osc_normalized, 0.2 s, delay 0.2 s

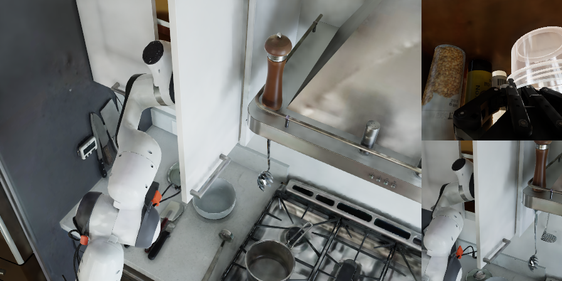R 804 172 619, 72 -6 -69, 9 100 1, 7. Camera -258 -607 1753, 54 40 -74, 59 -80 0

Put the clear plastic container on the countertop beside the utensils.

[-0.024, -0.008, 0.015, 0.000, 0.000, 0.000, 1.00]
